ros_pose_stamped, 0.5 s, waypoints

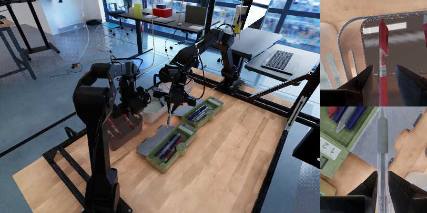R 80 34 114, 3 34 -94, 81 54 22, 10. L 216 155 101, 8 -2 -100, 12 99 -1, 22. Camera -258 517 629, 49 -59 -64, -77 -63 0
right_pose: {position: {x: 0.0802, y: 0.0339, z: 0.1138}, orientation: {x: -0.451, y: -0.876, z: -0.159, w: 0.067}}
right_gripper: {position: 0.0100}
left_pose: {position: {x: 0.2156, y: 0.1554, z: 0.1011}, orientation: {x: 0.060, y: 0.997, z: -0.009, w: 0.039}}
left_gripper: {position: 0.0221}

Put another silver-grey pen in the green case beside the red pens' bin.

right_pose: {position: {x: 0.0420, y: 0.0785, z: 0.1011}, orientation: {x: -0.559, y: -0.803, z: -0.171, w: 0.117}}
right_gripper: {position: 0.0000}
left_pose: {position: {x: 0.2239, y: 0.1553, z: 0.0953}, orientation: {x: 0.095, y: 0.995, z: -0.001, w: 0.042}}
left_gripper: {position: 0.0226}
